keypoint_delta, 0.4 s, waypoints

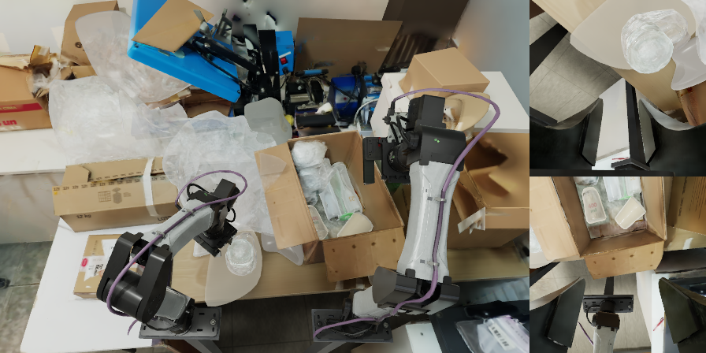R 299 640 423, 2 88 48, 100 -2 -1, 87. L -108 908 355, -11 99 10, 62 -1 79, 43. Camera 1149, 2 83 55, 100 -2 0

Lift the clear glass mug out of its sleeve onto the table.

L529598510488502493525503483
